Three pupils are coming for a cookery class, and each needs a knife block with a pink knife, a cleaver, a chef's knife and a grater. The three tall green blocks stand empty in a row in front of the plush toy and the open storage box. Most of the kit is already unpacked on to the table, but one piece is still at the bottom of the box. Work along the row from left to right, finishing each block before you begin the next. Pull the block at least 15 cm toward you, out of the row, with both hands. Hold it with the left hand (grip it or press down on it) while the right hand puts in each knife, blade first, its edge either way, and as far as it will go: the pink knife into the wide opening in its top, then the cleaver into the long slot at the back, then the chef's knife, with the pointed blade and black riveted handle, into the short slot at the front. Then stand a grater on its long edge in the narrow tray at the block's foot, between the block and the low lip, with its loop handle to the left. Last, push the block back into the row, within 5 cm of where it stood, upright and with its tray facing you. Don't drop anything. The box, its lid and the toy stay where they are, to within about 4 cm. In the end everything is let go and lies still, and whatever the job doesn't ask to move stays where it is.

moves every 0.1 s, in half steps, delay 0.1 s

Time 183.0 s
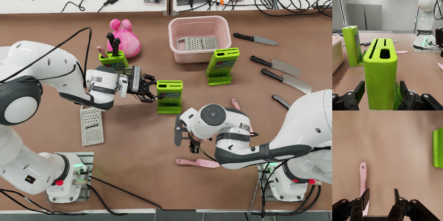C571 R527728283497600495508505600050e620588269 L494725349594535499499500400067e400601296

R477532463510502483500 L502502504500500500460
R479538460509502479500 L506502499500500500460
R480544452507502477500 L506500497500500500460
R478554456507500477500 L504500498500500500460
R476558469507500479500e411554388 L502500498500500500460
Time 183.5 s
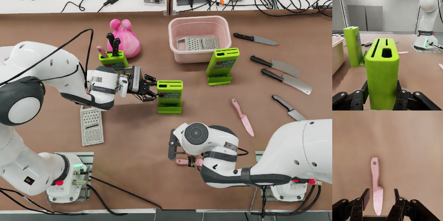C571 R528736270512599494512505599050e608592254 L495725349594535499499500400049e401601296

R478556483508498483500e419554403 L500500500500500500460
R476544499508498487500 L500500500500500500460
R475534507509498493500
R475526509506498497500
R475520509 Le509500493
